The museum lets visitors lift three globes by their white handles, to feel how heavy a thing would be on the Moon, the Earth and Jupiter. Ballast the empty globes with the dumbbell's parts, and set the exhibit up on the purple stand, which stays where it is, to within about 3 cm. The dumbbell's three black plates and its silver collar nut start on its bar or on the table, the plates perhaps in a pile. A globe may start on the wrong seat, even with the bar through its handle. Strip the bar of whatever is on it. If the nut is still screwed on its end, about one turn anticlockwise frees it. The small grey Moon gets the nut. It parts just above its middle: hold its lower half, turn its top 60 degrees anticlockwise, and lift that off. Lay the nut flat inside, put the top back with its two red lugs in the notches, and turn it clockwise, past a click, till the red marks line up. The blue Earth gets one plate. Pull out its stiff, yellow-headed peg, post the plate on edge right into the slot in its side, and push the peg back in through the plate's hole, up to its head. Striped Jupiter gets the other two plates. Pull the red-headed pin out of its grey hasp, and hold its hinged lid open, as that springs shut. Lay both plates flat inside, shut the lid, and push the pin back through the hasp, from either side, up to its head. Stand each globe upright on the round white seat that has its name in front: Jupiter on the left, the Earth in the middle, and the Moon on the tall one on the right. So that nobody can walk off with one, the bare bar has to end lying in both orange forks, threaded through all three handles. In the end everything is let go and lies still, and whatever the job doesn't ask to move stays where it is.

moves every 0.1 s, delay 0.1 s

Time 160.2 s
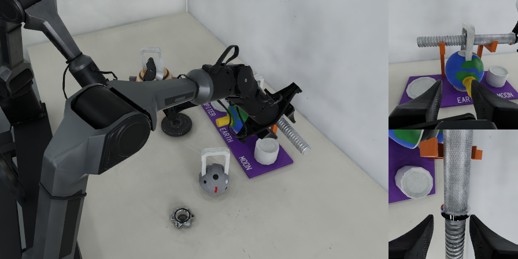C545 R549631382559577525570436531047 L499633415595521524525499403039

R500499498
hold
hold
hold
R500499499500501500460
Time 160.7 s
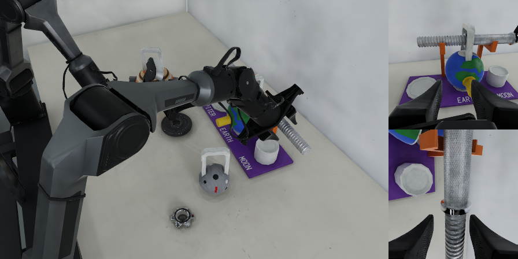C545 R549631382559577525570436531047 L499633415595521524525499403039

R501499499500501500460
R501500499500501500468
R500502499499500500476
R500501499499500500476
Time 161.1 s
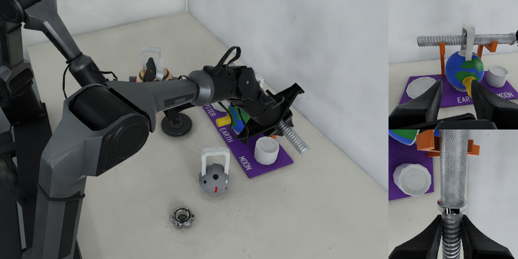C545 R550630382560576526570435530024 L499633415595521524525499403039

R500501499499500500476
R496502507
R493502514
R494501513
R493501517
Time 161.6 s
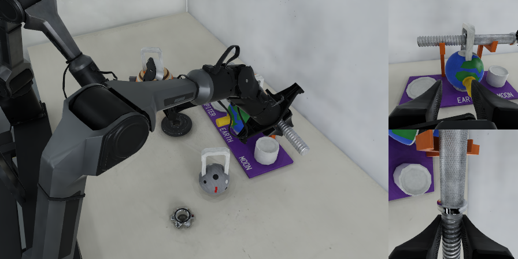C545 R549630382560577523571436529024 L499633415595521524525499403039

R492501522
R491501524500497499490
R492501523501496499490
R491501522501496499490
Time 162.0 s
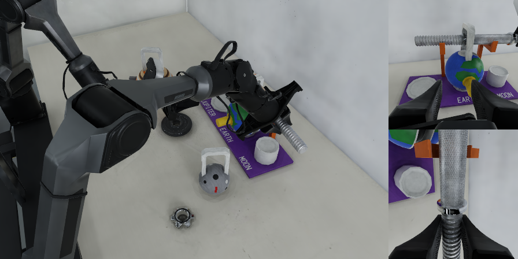C545 R549630384560577522572436528024 L499633415595521524525499403039

R491501523501496499490
R490501524501496500490
R489501525501496500490
R489501525502496499490
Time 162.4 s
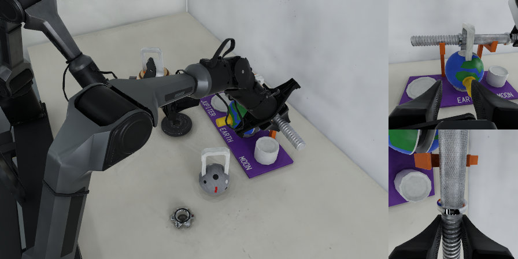C545 R548630386560577521572437529024 L499633415595521524525499403039

R490501522502496499490
R491501520502496499490
R491501518502496500490
R491501518502496500490
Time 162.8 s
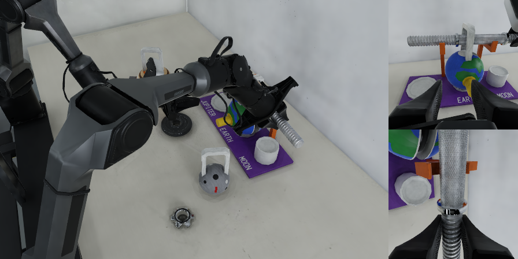C545 R548630387560577521571436529024 L499633415595521524525499403039

R492501518502496500490
R492501518501496499490
R493501515501497499490
R493501513501497500490
R494501510
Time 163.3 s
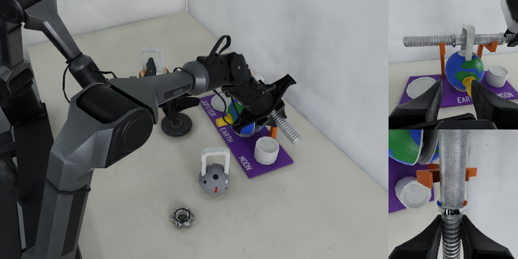C545 R547630389560577522571436530024 L499633415595521524525499403039

R496501508
R497501506
R497501504
R498501503
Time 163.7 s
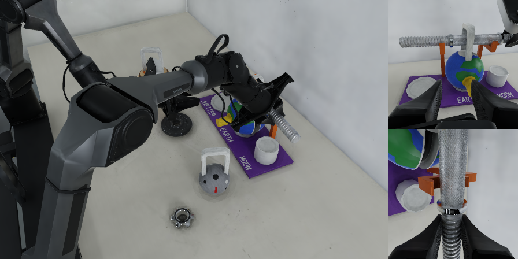C545 R546630391560577523570436530024 L499633415595521524525499403039

R498501503
R499501502
R499501501
hold
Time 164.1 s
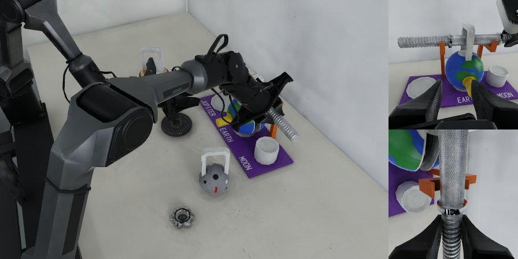C545 R546630391560576524570435531024 L499633415595521524525499403039

hold
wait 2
R500501500500501500524 L494491511501501506500
R500501500500501500524 L488483521501503511500
R500500499500501500519 L485478526500504514500
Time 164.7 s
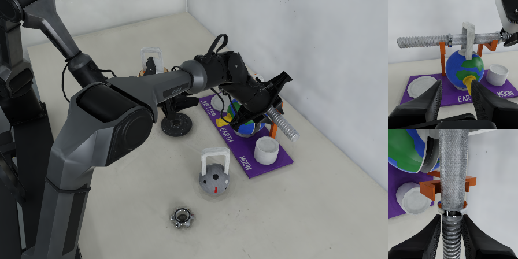C545 R544631395559576526570435531045 L497631417594526523524501403039

R507499489 L482477529499505515500
R512498485498503499500 L479479528499506515500
R510498486498503499500 L479482526500506514500
R497487487 L477483525500507513500
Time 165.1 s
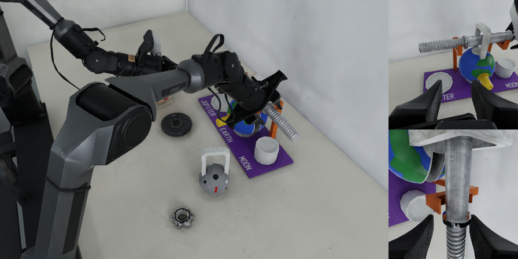C545 R544631394559577526570436530047 L492624426590539519520503402039

R485477487 L475483526499508512500
R478470488 L475484525498508511500
R484476493 L472486524498508511500
R490487498 L470487523498509510500
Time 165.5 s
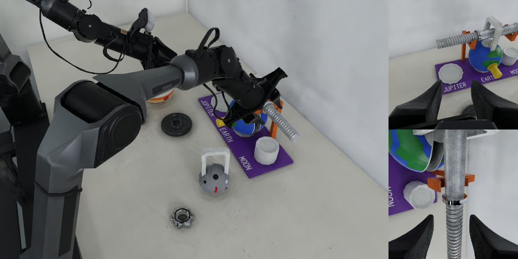C545 R541625390560576525570435530047 L484619436585550513513504401039

R495496499 L470486523498509509500
R497500498 L469487522498510507500
R497499499 L468487522498510506500
R498498499 L469487520498510505500
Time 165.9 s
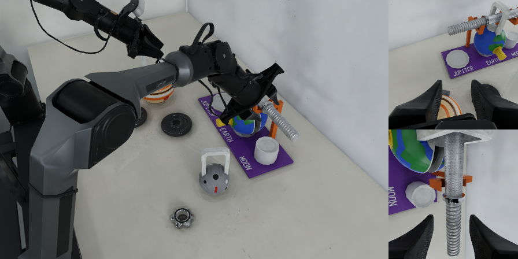C545 R540624390560576525570435530047 L474617446580560506504504400039

R498497499 L478488512498507503500
R499497500 L481490509499507503500
L482492508499506502500
L482492508500506502500
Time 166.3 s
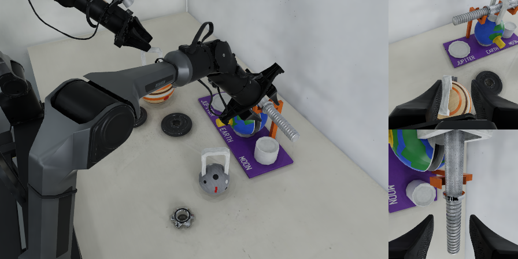C545 R539623389560576524570436530047 L465616452576565499498501400039

L484492506501505501500
L488492504500504501500
L490492503500504500500
L491493503501504500500
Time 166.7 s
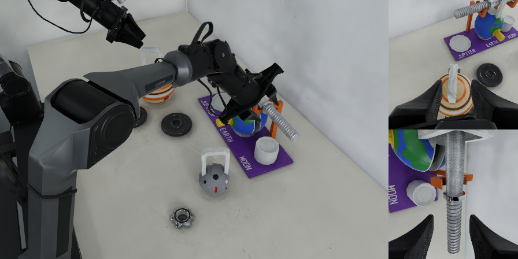C545 R539623389560577524570436530047 L460616455575566497495500400039

L492493502501504500500
L493492502500504500500
L493492502500504500500
L495492501500503500500
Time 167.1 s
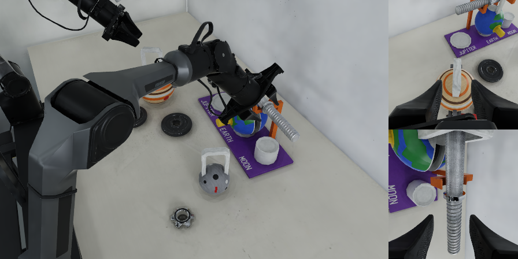C545 R539623389560577524570436530047 L458615457574567495493500400039

L497494499
L499494498
L499494498
L499494498
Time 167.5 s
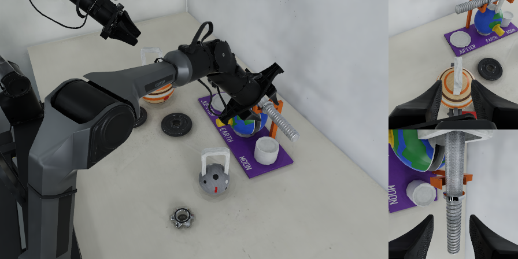C545 R539623390560576524570436530047 L457615458573568494492500400039

L499494498
L500495498
L500496499
L500498500
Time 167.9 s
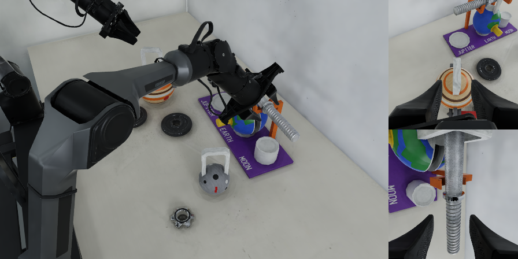C545 R539623390560576524570435530047 L457614457574567493491500400039

hold
hold
hold
L508509497
L515516496
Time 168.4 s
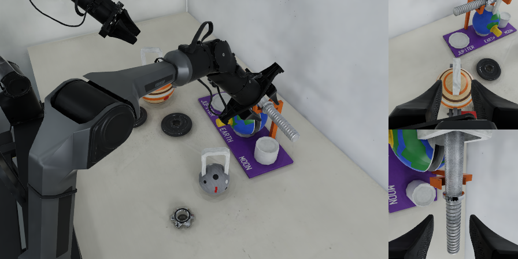C545 R539623390560576524570435530047 L457614457574567493490500400039

L518521495
L515521497
L513520498
L511517499
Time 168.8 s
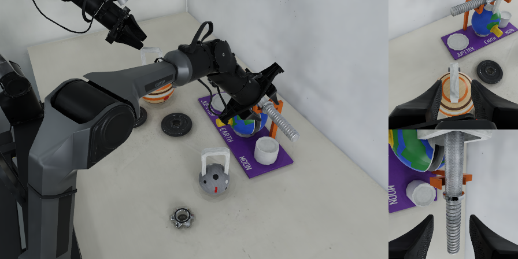C545 R539623390560576524570435530047 L462618456574567493489501401039

L510517499
L509516499
L507514499
L506513499
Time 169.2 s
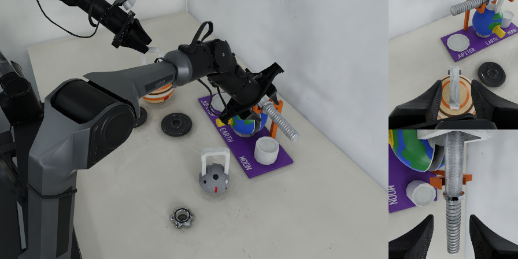C545 R539623390560576524570435530047 L465620455574567493489501401039

L507513499
L507514499
L506512499
L504509499
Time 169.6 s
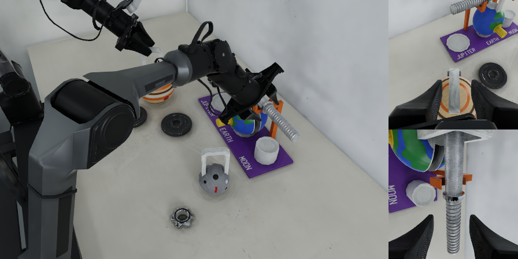C545 R539623390560576524570435530047 L467622455574567493489501401039

L502508500
L501507500
L501507500
L501507500499499501461
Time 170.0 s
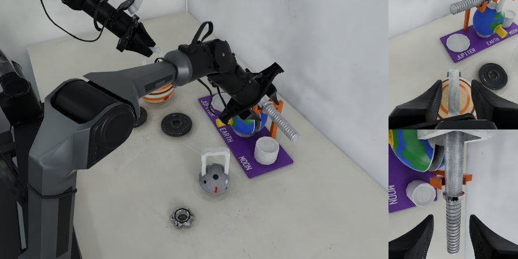C545 R539623390560576524570435530047 L467623455574567493490501401039

L500506500499500501461
L500505500499500501476
L499504499499500501487
L499504499499500501487
